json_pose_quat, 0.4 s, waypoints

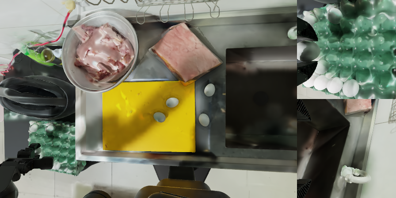R 267 -447 345, 75 30 -59, 38 -93 1, 105. L 22 733 187, 1 35 -94, -100 5 1, 41. Camera 299 7 1081, -1 16 -99, 1 -99 -16
{"right": {"position": [0.267, -0.447, 0.345], "rotation": [0.081, -0.874, -0.175, -0.446], "gripper": 0.105}, "left": {"position": [0.022, 0.733, 0.187], "rotation": [0.124, -0.677, 0.715, 0.125], "gripper": 0.041}}

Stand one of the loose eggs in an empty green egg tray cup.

{"left": {"position": [0.021, 0.732, 0.153], "rotation": [0.115, -0.679, 0.714, 0.127], "gripper": 0.035}}
